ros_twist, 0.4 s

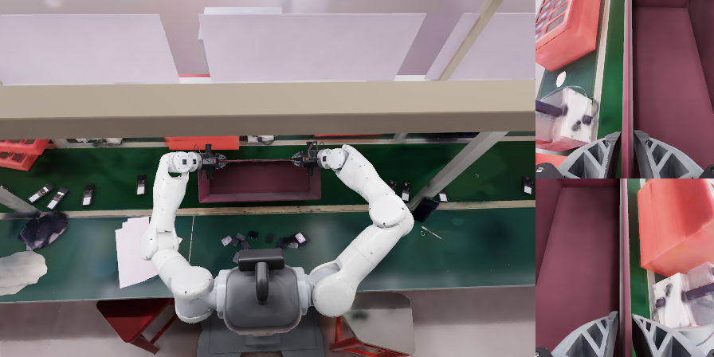R 574 -161 302, 42 64 -64, 83 0 55, 10. L 575 154 299, 42 -64 -64, -84 0 -55, 10. Camera -135 2 1347, 51 -3 -86, -3 -100 1

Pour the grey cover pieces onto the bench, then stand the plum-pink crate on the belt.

right_twist: {linear: {x: 0.042, y: 0.002, z: -0.039}, angular: {x: 0.00, y: 0.29, z: 0.00}}
right_gripper: {position: 0.000}
left_twist: {linear: {x: 0.042, y: 0.002, z: -0.040}, angular: {x: 0.00, y: 0.28, z: 0.00}}
left_gripper: {position: 0.000}
